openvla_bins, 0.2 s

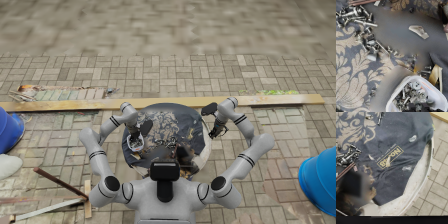R 270 144 1174, -1 54 84, 87 -42 28, 16. L -197 169 1235, -2 53 85, -51 72 -47, 14. Camera 1227, 1 -53 -85

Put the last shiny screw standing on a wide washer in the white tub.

128 128 128 128 128 128 61 125 139 145 128 128 128 0
